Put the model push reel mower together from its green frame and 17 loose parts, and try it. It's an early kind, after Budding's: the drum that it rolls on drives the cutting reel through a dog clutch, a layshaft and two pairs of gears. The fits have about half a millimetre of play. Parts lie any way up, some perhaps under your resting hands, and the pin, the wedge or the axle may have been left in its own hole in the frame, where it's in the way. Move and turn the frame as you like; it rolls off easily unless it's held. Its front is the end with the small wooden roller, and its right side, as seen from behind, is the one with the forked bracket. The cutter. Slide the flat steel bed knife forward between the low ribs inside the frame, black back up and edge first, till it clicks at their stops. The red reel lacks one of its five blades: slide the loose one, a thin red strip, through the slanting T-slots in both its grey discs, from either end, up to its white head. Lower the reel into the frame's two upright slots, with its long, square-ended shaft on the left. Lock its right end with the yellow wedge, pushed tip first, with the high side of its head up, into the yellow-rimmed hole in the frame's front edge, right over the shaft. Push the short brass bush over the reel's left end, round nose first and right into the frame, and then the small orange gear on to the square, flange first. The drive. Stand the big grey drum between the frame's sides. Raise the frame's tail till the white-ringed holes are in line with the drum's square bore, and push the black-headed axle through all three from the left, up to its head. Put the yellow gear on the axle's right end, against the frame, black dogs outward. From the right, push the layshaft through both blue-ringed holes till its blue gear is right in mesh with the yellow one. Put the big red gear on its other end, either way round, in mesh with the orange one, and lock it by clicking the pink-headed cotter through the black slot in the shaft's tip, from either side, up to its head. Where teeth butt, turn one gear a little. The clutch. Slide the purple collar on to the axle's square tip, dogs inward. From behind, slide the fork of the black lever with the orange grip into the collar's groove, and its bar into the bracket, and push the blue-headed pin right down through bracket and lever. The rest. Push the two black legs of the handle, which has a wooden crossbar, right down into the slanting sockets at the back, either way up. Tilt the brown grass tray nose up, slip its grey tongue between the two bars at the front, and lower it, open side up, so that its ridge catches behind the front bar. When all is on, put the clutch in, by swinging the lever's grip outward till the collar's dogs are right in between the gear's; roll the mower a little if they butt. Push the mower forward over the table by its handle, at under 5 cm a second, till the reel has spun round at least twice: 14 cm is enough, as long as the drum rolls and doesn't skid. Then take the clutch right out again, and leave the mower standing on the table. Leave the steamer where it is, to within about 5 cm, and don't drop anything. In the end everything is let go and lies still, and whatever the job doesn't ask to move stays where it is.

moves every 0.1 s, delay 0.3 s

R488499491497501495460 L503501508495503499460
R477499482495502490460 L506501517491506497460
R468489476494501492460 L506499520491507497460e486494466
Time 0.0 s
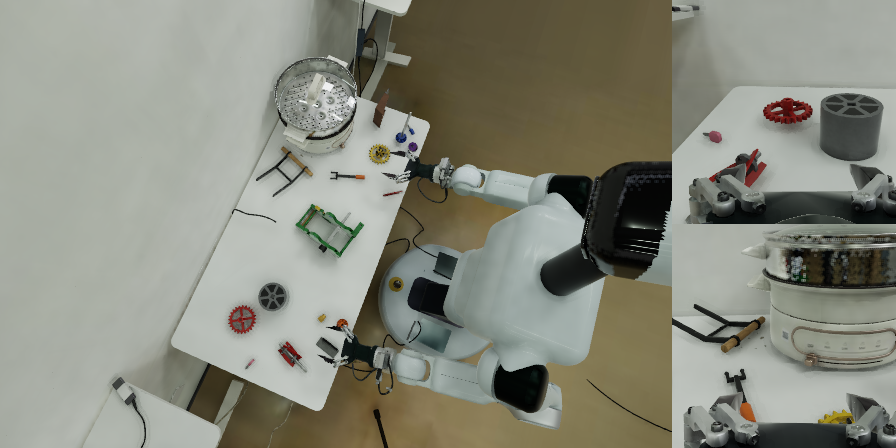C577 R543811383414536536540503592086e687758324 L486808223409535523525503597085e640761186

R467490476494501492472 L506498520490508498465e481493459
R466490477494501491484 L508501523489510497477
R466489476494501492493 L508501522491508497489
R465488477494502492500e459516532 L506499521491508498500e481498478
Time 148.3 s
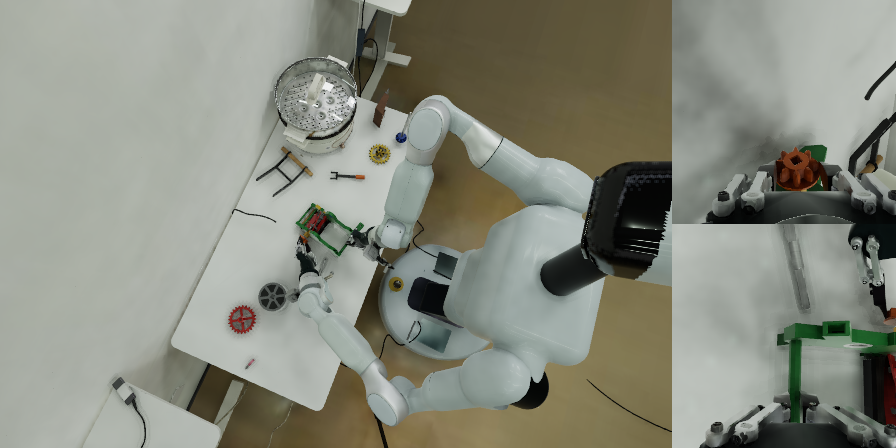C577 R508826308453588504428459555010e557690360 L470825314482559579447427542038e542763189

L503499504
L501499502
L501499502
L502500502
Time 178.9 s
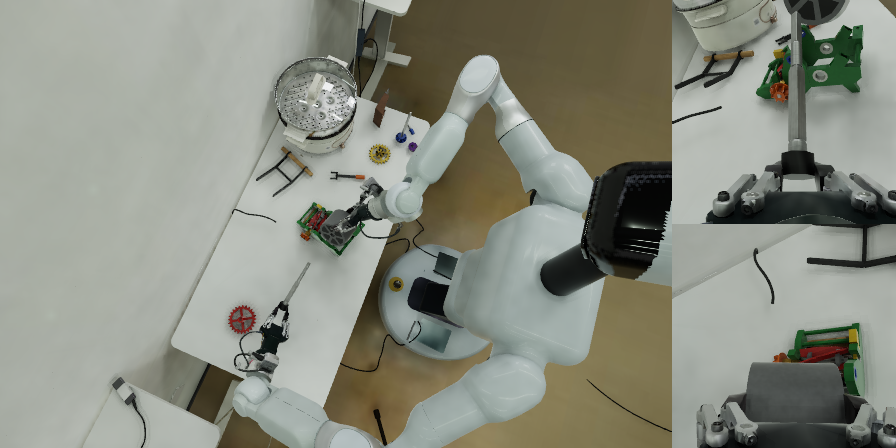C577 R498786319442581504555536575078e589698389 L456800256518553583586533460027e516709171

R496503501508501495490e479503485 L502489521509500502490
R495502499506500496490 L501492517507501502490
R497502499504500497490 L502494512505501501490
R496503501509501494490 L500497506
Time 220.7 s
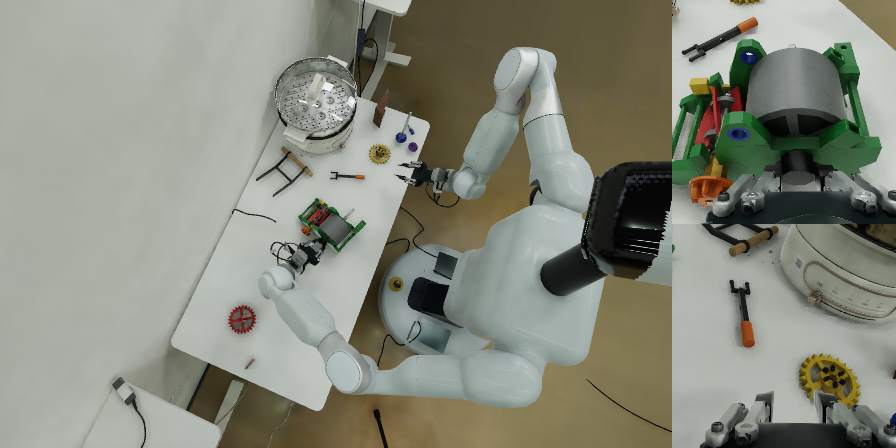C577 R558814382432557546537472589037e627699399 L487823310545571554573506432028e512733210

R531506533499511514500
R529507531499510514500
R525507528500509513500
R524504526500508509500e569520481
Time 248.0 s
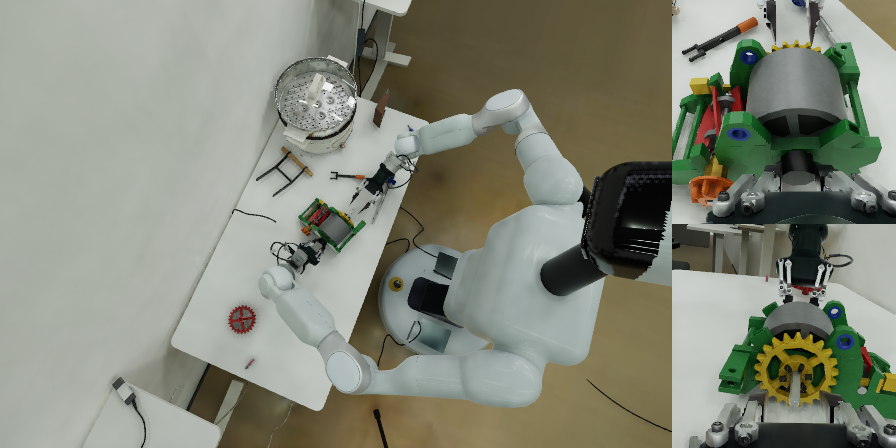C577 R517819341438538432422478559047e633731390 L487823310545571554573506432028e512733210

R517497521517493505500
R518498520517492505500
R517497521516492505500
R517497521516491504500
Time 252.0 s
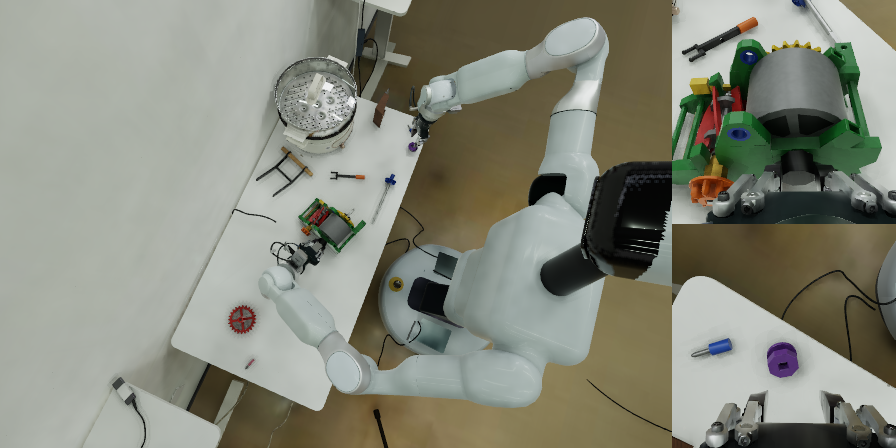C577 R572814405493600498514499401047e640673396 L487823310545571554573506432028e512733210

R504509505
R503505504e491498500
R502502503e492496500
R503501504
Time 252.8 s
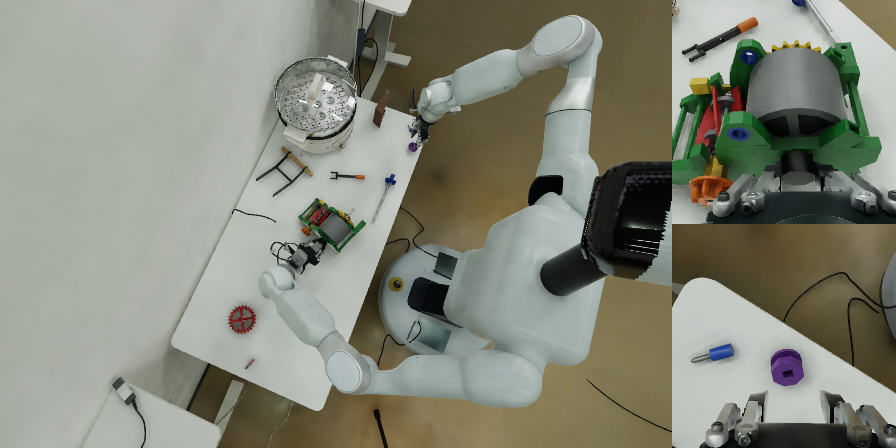C577 R574817407494600499516500401047e635671396 L487823310545571554573506432028e512733210

hold
hold
hold
hold
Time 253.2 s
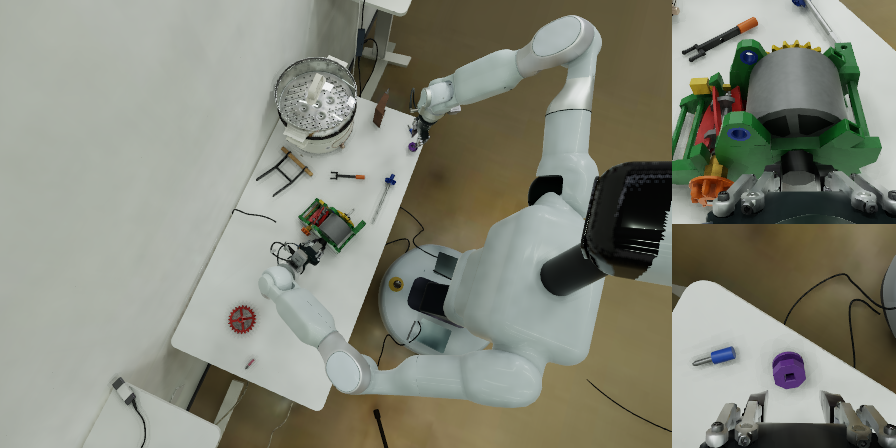C577 R574818407494600499517500402048e633671396 L487823310545571554573506432028e512733210

R502508501500493500508
R503516503500487500508
R506520503500487498506
R505519502500489498500
R503513500500493499500
R503511500e501510502
R501510500e502511502
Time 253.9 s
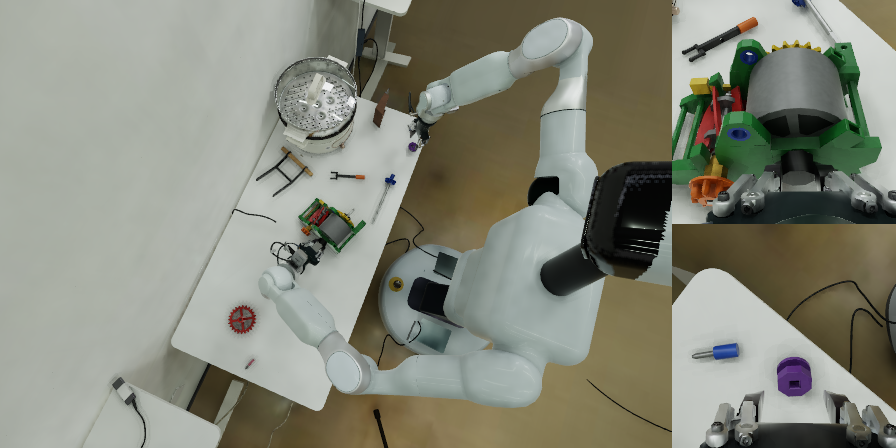C577 R574824408494600498532500405055e629673396 L487823310545571554573506432028e512733210

R501510499
R501509499
R501506499
R500506499
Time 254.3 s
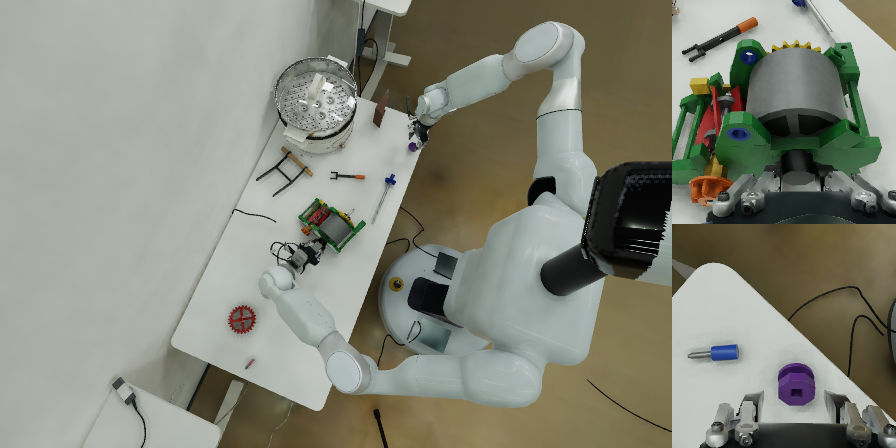C577 R575828408495600498535500406055e627676397 L487823310545571554573506432028e512733210

R499507499
R500507499
R500504499
hold
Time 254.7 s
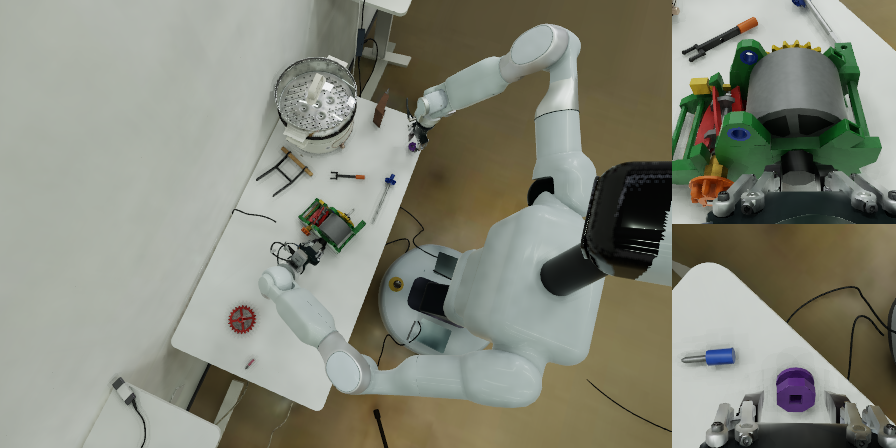C577 R575831408495600498534500406055e626678397 L487823310545571554573506432028e512733210

hold
hold
hold
R500500500500500500460
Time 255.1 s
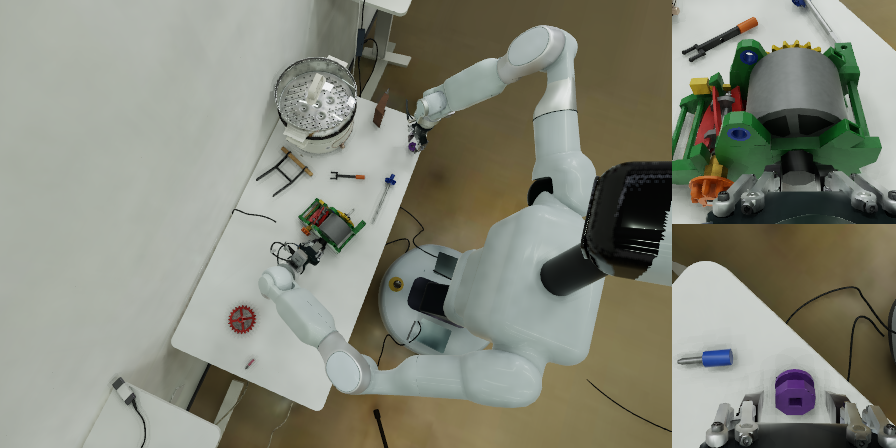C577 R575831408495600498535500406055e625678397 L487823310545571554573506432028e512733210

R500500500500500500460
R500500500500500500460
R500500500500500500469
R500500500500500500469
R500500500500500500469
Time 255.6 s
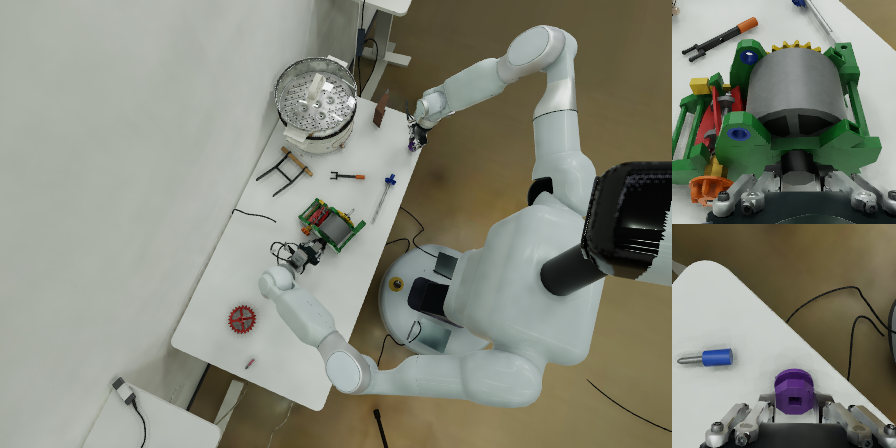C577 R575831408495600498535500406032e625678397 L487823310545571554573506432028e512733210

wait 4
R499488500499504501490
R499476499498507502490
R497472496495513503490
R495474494493517504490
R494475494493518504490
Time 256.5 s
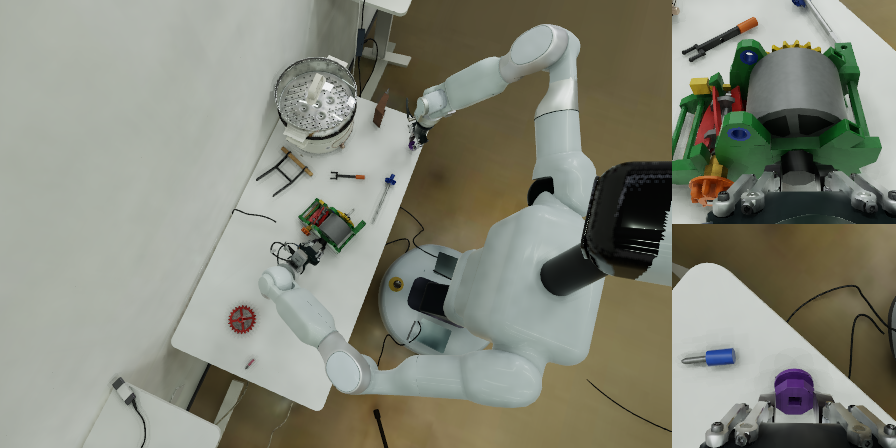C577 R575827409494600497530499405032e629677397 L487823310545571554573506432028e512733210

R494476493493519504490
R490478490492518504490
R488479487491518504490e516498497
R487483485492518503490e506493497
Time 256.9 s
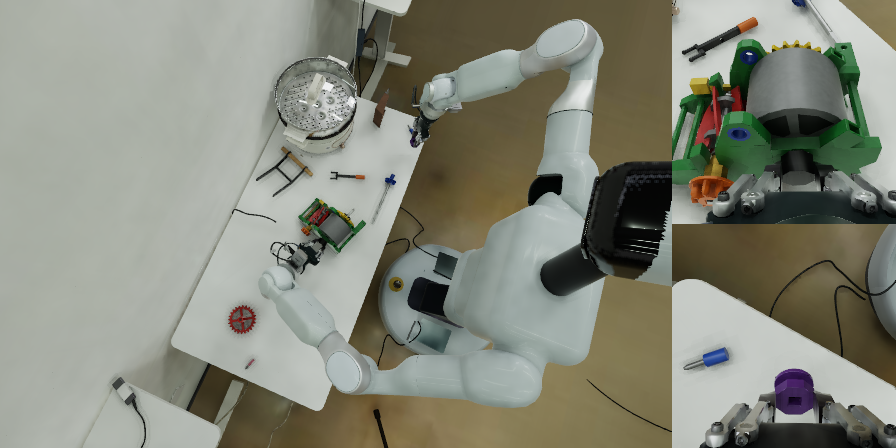C577 R573817406488599490505491401032e641676396 L487823310545571554573506432028e512733210

R488486485492517501490
R486490482491516501490
R484493481491516501490e494495500
R484495479490516501490e487490501
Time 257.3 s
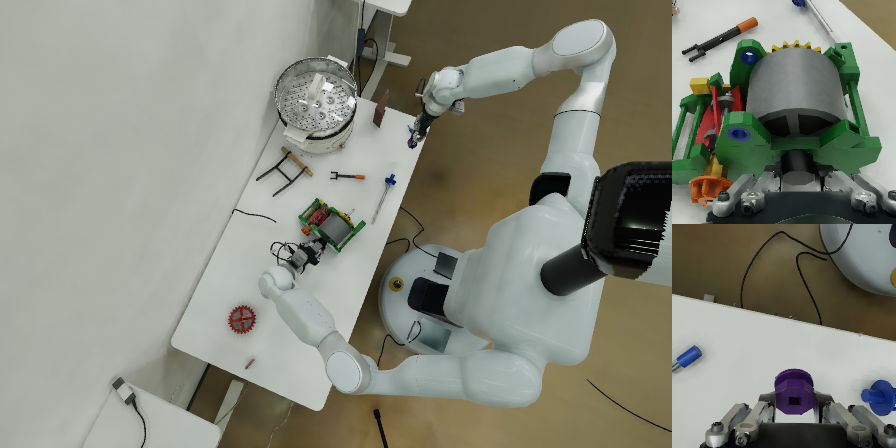C577 R568810401481597482478478405032e647675395 L487823310545571554573506432028e512733210

R487497481491515499490
R487500480490516498490
R486499478490516499490
R487500479490515499490e487496501
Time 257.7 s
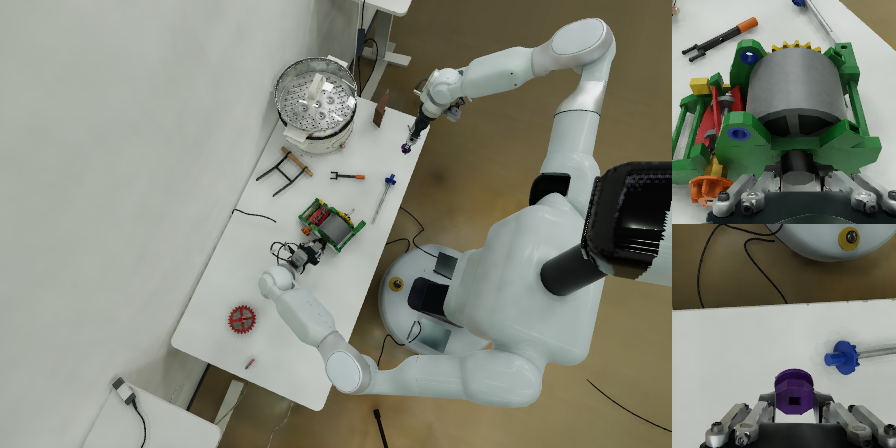C577 R561807394474593475456465417032e645674395 L487823310545571554573506432028e512733210

R485500478489515499490e483495501
R487501480489515497490
R487501480489515497490
R486501480489514497490
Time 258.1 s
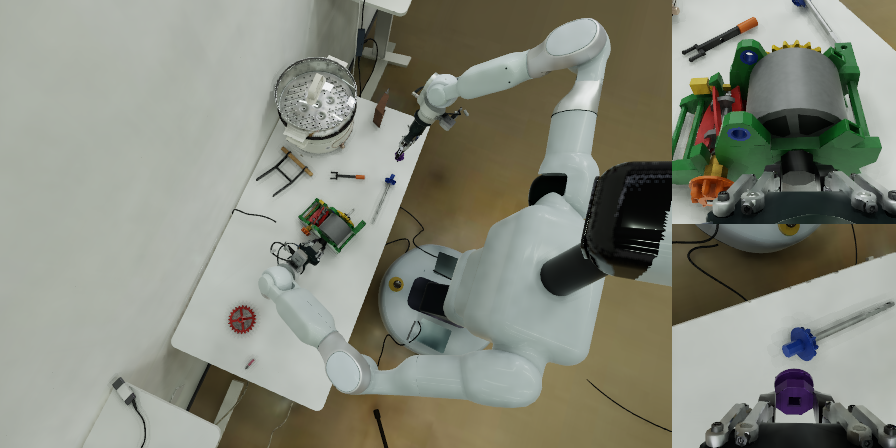C577 R553806384467588466435453440032e641674396 L487823310545571554573506432028e512733210

R486501480488514497490
R486501480488514497490
R486502481488514497490
R486502481488513496490
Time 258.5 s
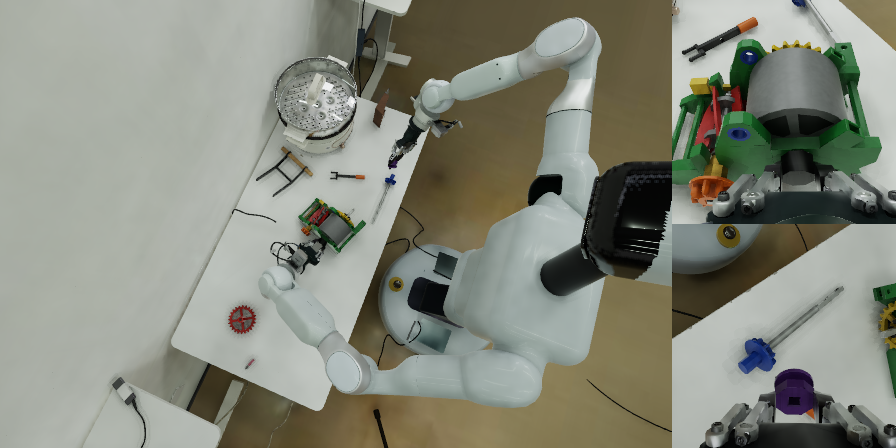C577 R547806377462584460424448462032e636674397 L487823310545571554573506432028e512733210

R487503481488513495490
R486503481488513495490
R486503480487513495490
R486504481487512495490
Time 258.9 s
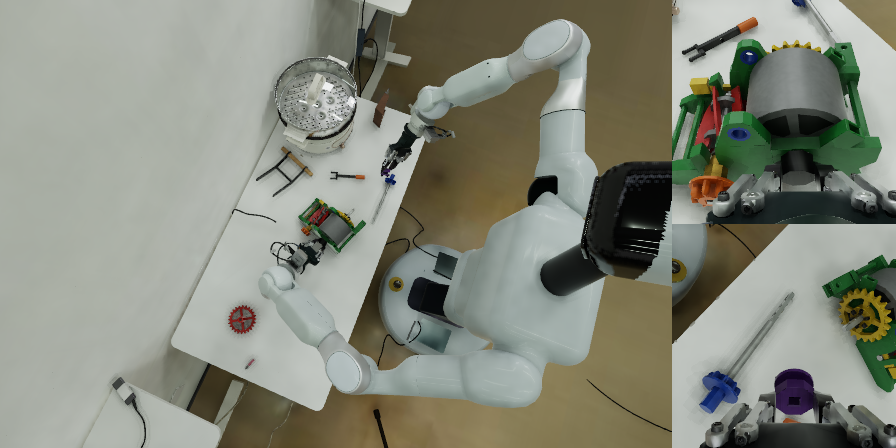C577 R540806368457577453415448493032e628676397 L487823310545571554573506432028e512733210

R487504481487512495490e490513502
R487505480486512495490e492516502
R485505480486512495490
R487509481486511494490
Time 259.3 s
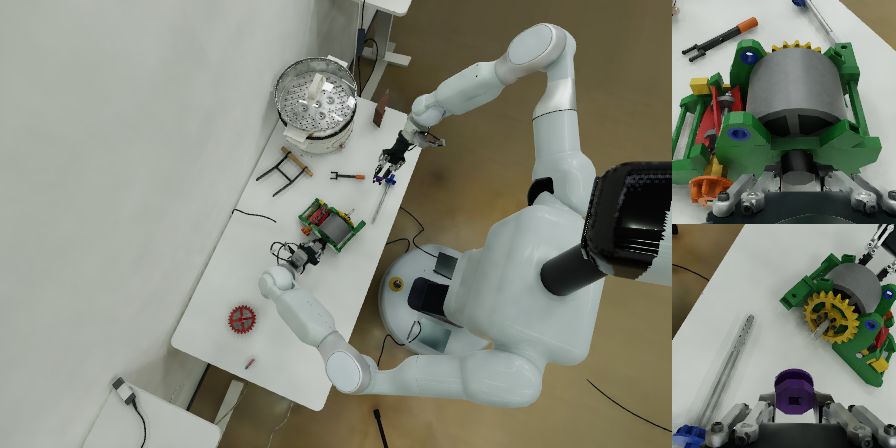C577 R533807361452570448413455520032e622679397 L487823310545571554573506432028e512733210

R487510480486510494490
R490515483485510493490e488524501
R491517484485510493490e491529501
R492520488485511494490
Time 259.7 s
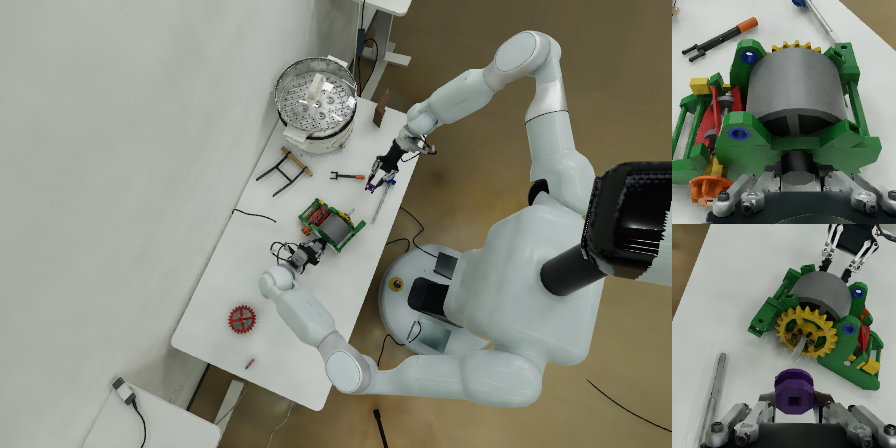C577 R527809353448563442415470543032e616686397 L487823310545571554573506432028e512733210

R495523489485510493490
R499517494492505496490
R499515494493503497490e502523500
R496513494490505496490e505527499
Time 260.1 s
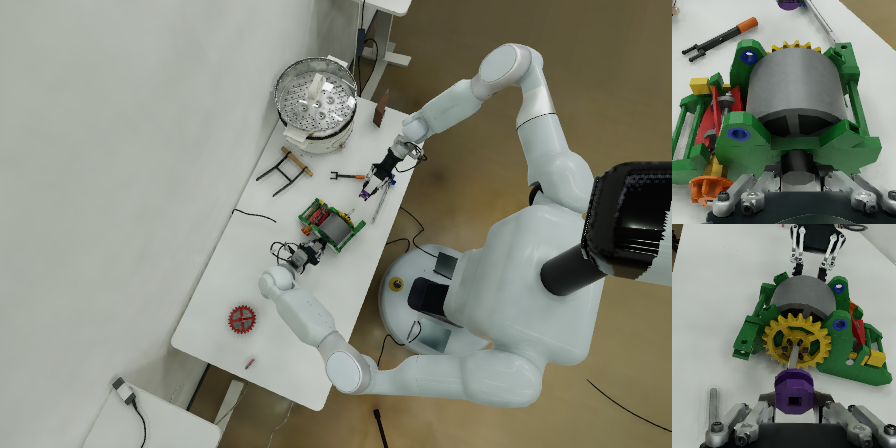C577 R523815349444555438421487560032e612694397 L487823310545571554573506432028e512733210

R497515497491507495490
R500511499495504497490
R497505496497501499490
R495503495e505511500
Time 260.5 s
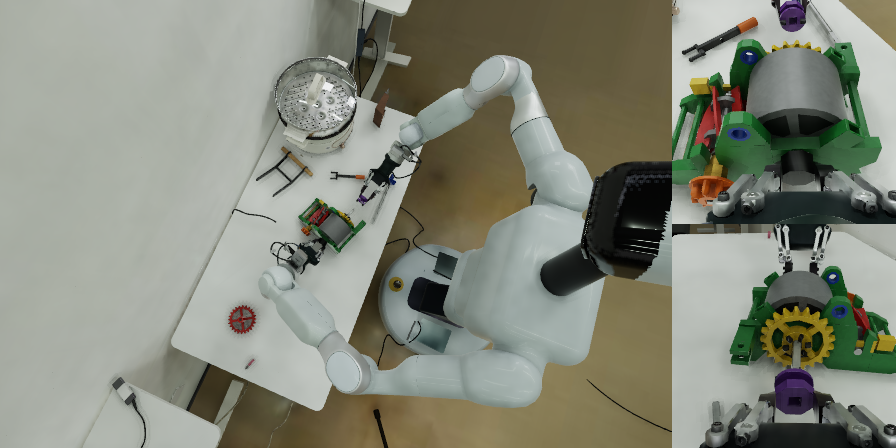C577 R522821347443551436424499566032e611702397 L487823310545571554573506432028e512733210

R495503494498501499490e507512500
R496502496498502499490
R496503497498502499490
R495503496
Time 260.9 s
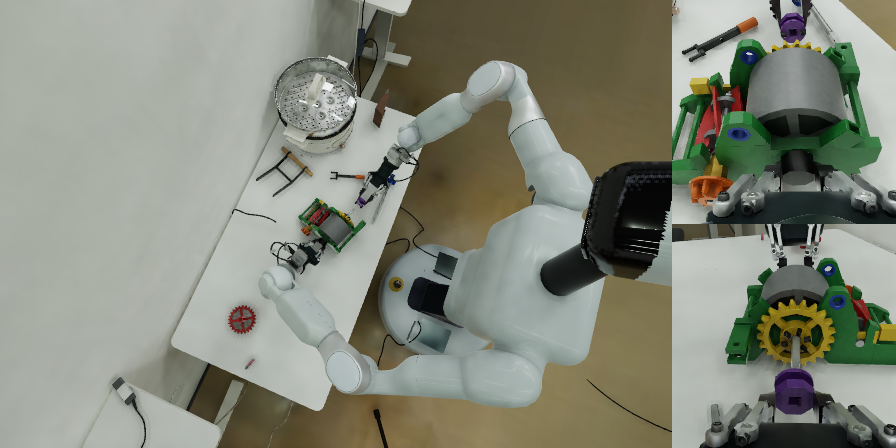C577 R521823345443550434425502566032e610706396 L487823310545571554573506432028e512733210

R497502496e504508499
R499501498e507506500
hold
R501500502
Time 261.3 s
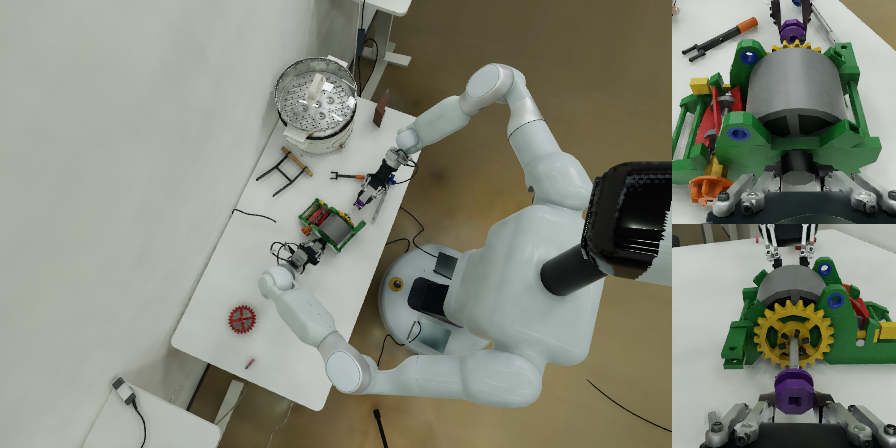C577 R519824343443549434426504567032e611709396 L487823310545571554573506432028e512733210

R501500502
R501500502
hold
hold
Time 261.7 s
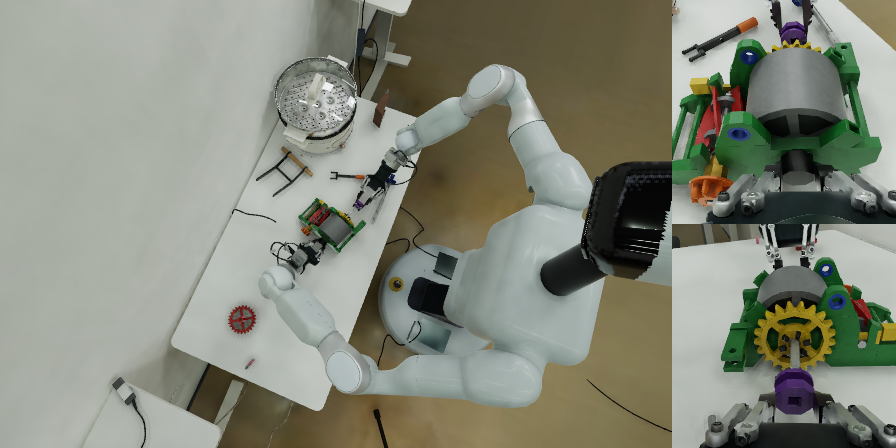C577 R519824343443549434426504567032e612710396 L487823310545571554573506432028e512733210

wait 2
R497498497501500499490
R494497495502501499490
R494496495
R497498495
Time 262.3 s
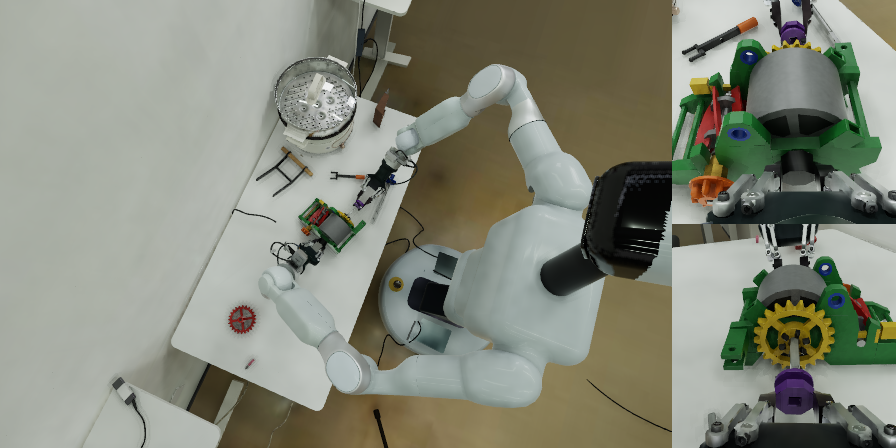C577 R518824343443550435427504568032e612709396 L487823310545571554573506432028e512733210

R497500495
R497500494e502504500
R496500493e503504500
R496499493
